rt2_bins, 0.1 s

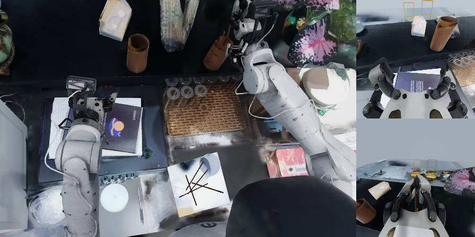R 728 -190 482, 97 17 14, 18 -98 0, 3. L 561 236 295, 95 -16 -27, -16 -99 2, 120. Camera 163 188 1072, 33 -23 -92, -13 -97 20

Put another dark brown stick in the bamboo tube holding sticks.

0 127 128 120 128 128 128 255 128 128 128 128 128 128 0
